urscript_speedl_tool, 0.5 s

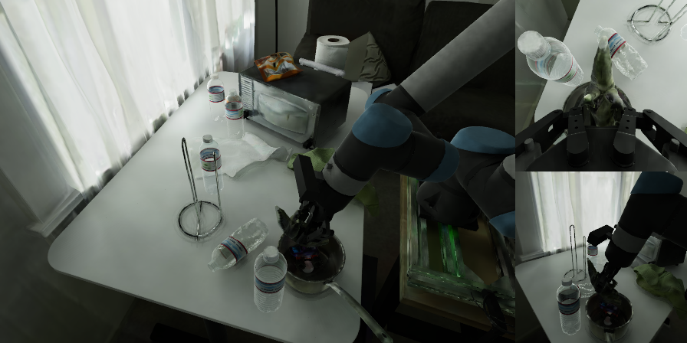R 94 525 396, -35 94 1, -5 -3 100, 41. Camera 682, 0 67 74, 100 0 0

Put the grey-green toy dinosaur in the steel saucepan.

speedl(in_tool([-0.012, -0.017, -0.004, 0.03, 0.02, 0.01]), a=5)
rq_move(251)
